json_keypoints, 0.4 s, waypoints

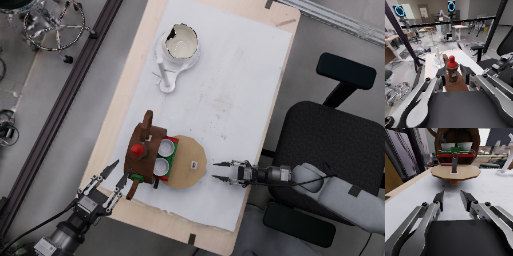R 322 -276 41, 82 51 -25, 52 -85 -1, 39. L 530 -126 325, 9 -93 -36, -100 -9 0, 32. Camera 399 -233 1037, 8 -11 -99, -78 -62 1
{"right": {"points": [223.7, -337.6, 71.0, 306.9, -251.4, 40.9, 337.8, -301.5, 40.4]}, "left": {"points": [519.7, -14.8, 367.2, 504.5, -128.9, 324.5, 556.1, -124.1, 324.8]}}

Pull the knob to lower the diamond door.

{"right": {"points": [227.2, -337.3, 75.6, 310.6, -250.7, 46.7, 342.0, -301.5, 46.7]}, "left": {"points": [519.7, -15.1, 370.3, 504.3, -129.5, 328.2, 556.4, -124.7, 328.6]}}
